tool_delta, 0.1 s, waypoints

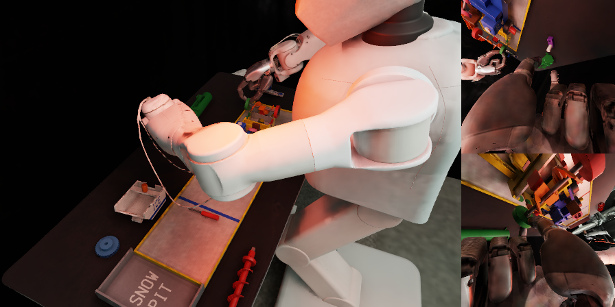R 67 659 1005, -22 92 -33, 88 4 -48, 9, tips -47 -84 192, -45 -101 194, -28 -77 96, -8 -81 90, 9 -89 81. L -175 621 828, 28 87 41, -82 -1 57, 31, tips -54 73 195, -52 113 196, -29 79 95, -10 81 92, 9 87 82. Camera 765, 0 68 73, 100 0 0

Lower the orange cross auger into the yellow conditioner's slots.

R491498512501496502491t500500500i500500500 L500500499500500500502t500501500i501499500r500500500l500500500
